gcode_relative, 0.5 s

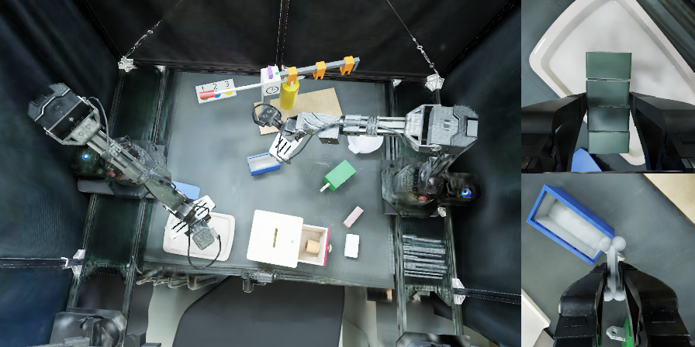R 81 -27 111, 7 19 -98, 83 -55 -5, 11. L -180 215 71, -19 -16 -97, -68 73 1, 35. Camera -275 21 1054, 27 2 -96, 7 -100 0

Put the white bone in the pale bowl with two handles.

T1 G91 G1 X17.0 Y-56.8 Z2.7 A-4.2 B2.0 C-6.3 S0.0
T2 G91 G1 X32.8 Y-27.9 Z6.1 A-0.1 B-0.2 C9.8 S0.0
